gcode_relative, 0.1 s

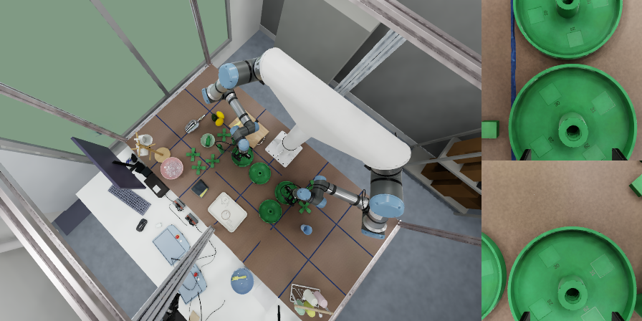R 315 -236 128, 0 0 -100, -1 -100 0, 88. L 298 286 128, 0 0 -100, -1 -100 0, 88. Camera 554 -51 1503, -13 -12 -98, -67 74 0

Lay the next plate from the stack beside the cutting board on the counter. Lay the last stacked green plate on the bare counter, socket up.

T1 G91 G1 X1.1 Y-1.6 Z-14.2 A0.0 B0.0 C0.0 S60.9
T2 G91 G1 X0.9 Y-1.9 Z-14.3 A0.0 B0.0 C0.0 S61.4
